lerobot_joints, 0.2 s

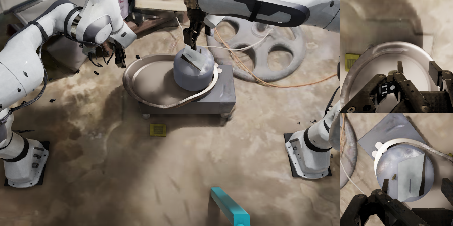R joints 57 14 4 -77 0 81 10, 280 -142 427, -11 -13 -98, -76 65 0, 79. L joints 45 -32 -91 -108 -34 106 50, 303 160 292, 0 0 -100, 100 6 0, 45. Camera -284 -29 1123, 39 1 -92, -3 -100 -2
{"right_j1.pos": 56.9, "right_j2.pos": 13.9, "right_j3.pos": 4.3, "right_j4.pos": -76.8, "right_j5.pos": 0.4, "right_j6.pos": 80.7, "right_j7.pos": 9.9, "right_grip.pos": 90, "left_j1.pos": 45.4, "left_j2.pos": -32.4, "left_j3.pos": -90.6, "left_j4.pos": -108.5, "left_j5.pos": -34.4, "left_j6.pos": 105.9, "left_j7.pos": 49.7, "left_grip.pos": 51}

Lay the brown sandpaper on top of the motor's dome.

{"done": true}
